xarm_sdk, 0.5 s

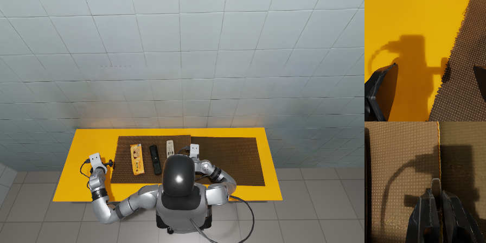R 266 -37 41, 60 14 -79, 1 -99 -16, 9. L 185 444 101, 64 28 -72, 41 -91 0, 79. Camera -166 -18 1123, 53 3 -85, 3 -100 -2
right.set_servo_cartesian([265.8, -36.6, 40.6, -168.2, -36.2, -6.2])
right.set_gripper_position(99)
left.set_servo_cartesian([185.3, 444.3, 101.2, 179.7, -44.3, 24.4])
left.set_gripper_position(843)

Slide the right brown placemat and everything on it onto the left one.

right.set_servo_cartesian([268.1, -39.5, 42.4, -168.3, -36.7, -7.1])
right.set_gripper_position(0)
left.set_servo_cartesian([185.2, 444.5, 101.2, 179.8, -44.3, 24.3])
left.set_gripper_position(845)
